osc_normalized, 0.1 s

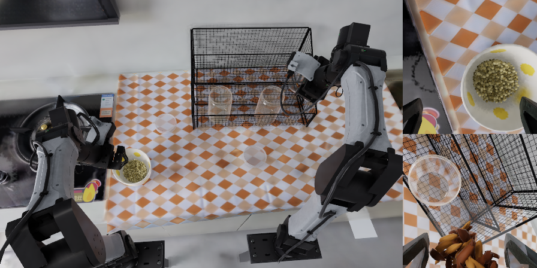R 424 -317 232, 50 14 -85, 77 -51 37, 73. L 273 278 107, 24 -21 -95, -24 -96 15, 98. Camera -46 19 827, 47 -3 -88, -7 -100 0

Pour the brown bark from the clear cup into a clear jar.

[0.007, 0.016, -0.009, -0.012, 0.005, 0.013, 0.33, 0.000, 0.000, 0.000, 0.000, 0.000, 0.000, -0.99]
